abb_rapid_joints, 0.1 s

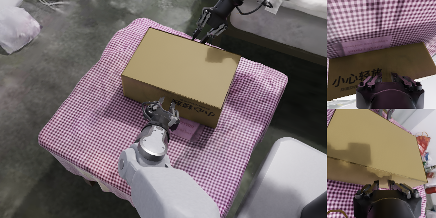R joints -15 48 -43 52 -2 31 -32, 579 -191 77, 30 64 -71, 84 18 52, 22. L joints 15 -56 57 -59 145 21 -27, 539 28 82, 31 -81 -50, 95 22 24, 22. Camera 284 457 869, 27 -43 -86, -85 -53 0
T_ROB_R: MoveAbsJ [-15.0,48.5,-42.9,51.9,-2.2,30.9,-32.5], vmax, fine, tool0;
T_ROB_R: g_MoveTo 21.7;
T_ROB_L: MoveAbsJ [14.9,-55.6,56.8,-58.6,145.2,20.8,-27.0], vmax, fine, tool0;
T_ROB_L: g_MoveTo 22.0;

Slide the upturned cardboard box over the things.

T_ROB_R: MoveAbsJ [-15.3,49.2,-43.0,51.9,-2.0,31.8,-32.3], vmax, fine, tool0;
T_ROB_R: g_MoveTo 22.2;
T_ROB_L: MoveAbsJ [15.8,-55.3,56.9,-59.1,145.2,20.9,-26.1], vmax, fine, tool0;
T_ROB_L: g_MoveTo 22.3;
